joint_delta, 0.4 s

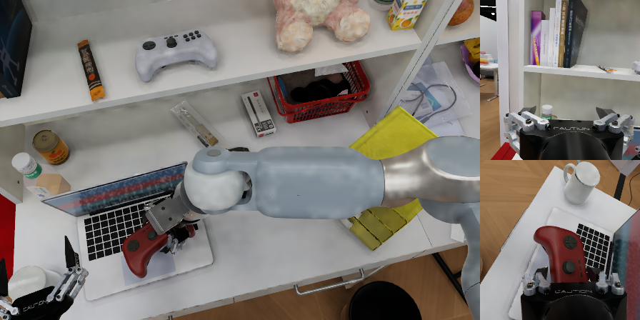R joints 9 78 -61 87 21 -36 -46, 437 206 126, 5 49 -87, 88 39 27, 68. L joints 115 -67 -58 -143 -40 14 -13, 399 366 308, 98 14 -11, 15 -99 5, 101. Camera 175 73 922, 45 -10 -89, -21 -98 0

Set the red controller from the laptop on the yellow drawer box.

R544433500574558454528460 L509536498513491497554500
